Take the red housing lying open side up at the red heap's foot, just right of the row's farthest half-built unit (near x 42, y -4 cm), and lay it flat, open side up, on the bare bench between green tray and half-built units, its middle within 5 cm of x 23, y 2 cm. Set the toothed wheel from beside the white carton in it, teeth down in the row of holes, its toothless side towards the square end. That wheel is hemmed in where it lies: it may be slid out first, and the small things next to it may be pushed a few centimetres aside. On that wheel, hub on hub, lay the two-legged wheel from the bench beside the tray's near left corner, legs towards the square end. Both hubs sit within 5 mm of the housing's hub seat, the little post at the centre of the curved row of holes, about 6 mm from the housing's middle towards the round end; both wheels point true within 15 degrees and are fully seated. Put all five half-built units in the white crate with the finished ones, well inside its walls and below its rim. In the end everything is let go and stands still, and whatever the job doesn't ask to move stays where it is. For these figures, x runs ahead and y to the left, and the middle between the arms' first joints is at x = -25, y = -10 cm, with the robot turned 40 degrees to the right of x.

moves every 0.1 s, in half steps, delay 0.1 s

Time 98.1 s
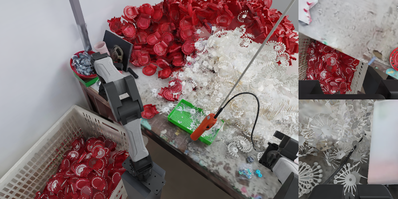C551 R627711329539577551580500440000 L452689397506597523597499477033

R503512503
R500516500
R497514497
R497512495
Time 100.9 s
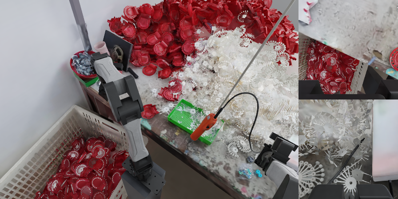C551 R624712329545573551577498436000 L452689397506597523597499477033

R448506475498508507500
R448506475498508507500
R448506477498510507500
R448506477500510506500
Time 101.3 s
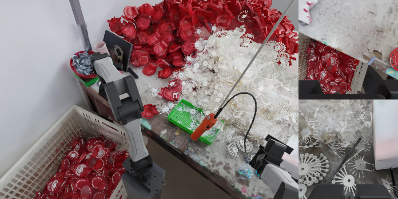C551 R618712326547573549574498432000 L452689397506597523597499477033

R449506479500508506500
R460506482500506506500
R470506487500502506500
R477504492500500506500
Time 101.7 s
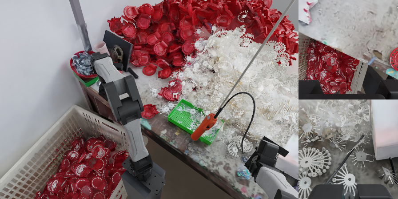C551 R614712324550573547570498429000 L452689397506597523597499477033

R477504492498498507500
R478492496503496505500
R481480499507496502500
R487468506512496499500
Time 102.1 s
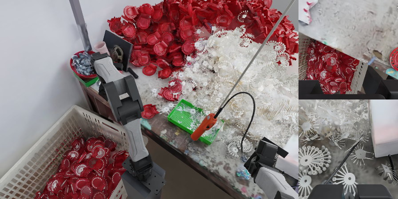C551 R613712323550574546569498428000 L452689397506597523597499477033

R493458514516496498500
R501448520519488495514
R510438530525480491510
R513442525524468489524
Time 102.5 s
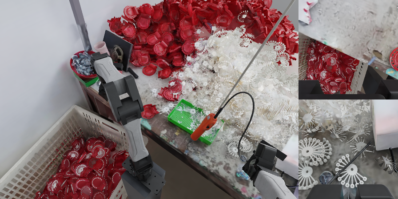C551 R610713321546575547571499430008 L452689397506597523597499477033

R516450521521460486512
R515452519519452485524
R513452519519448485514
R514448521521446484523
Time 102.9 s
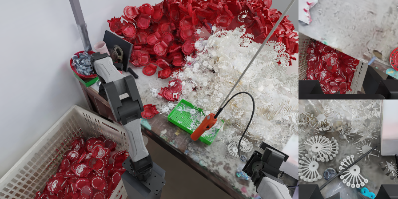C551 R610712320537573557582502443040 L452689397506597523597499477033

R514448521520446482513
R513448524520458482507
R511450526518472483500
R513452525517484485500
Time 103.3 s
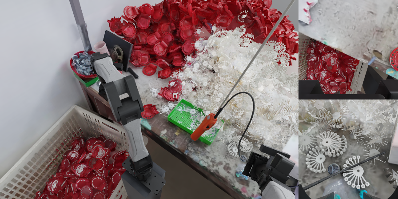C551 R610711319524571566592504461058 L452689397506597523597499477033

R519452524517492485500
R522452521515496486500
R524452520515498486500
R521460517513498488500
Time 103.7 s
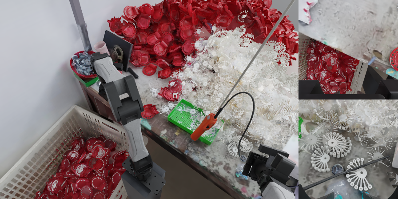C551 R609710320522569569594503466058 L452689397506597523597499477033

R516470514508500492500
R511478511505500495500
R509482510
R508486508
